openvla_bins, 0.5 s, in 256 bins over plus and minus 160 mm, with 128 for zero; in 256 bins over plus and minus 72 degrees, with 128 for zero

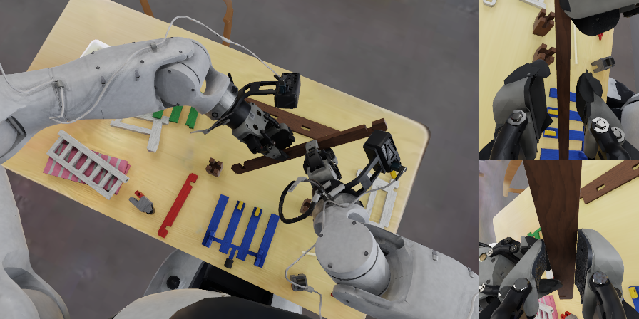R 143 -20 638, -4 -66 75, 53 62 57, 24. L 86 -18 669, 75 54 39, -19 74 -65, 21. Camera 920, 0 -24 -97

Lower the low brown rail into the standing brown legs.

128 128 128 128 128 128 0 134 132 131 128 128 128 37
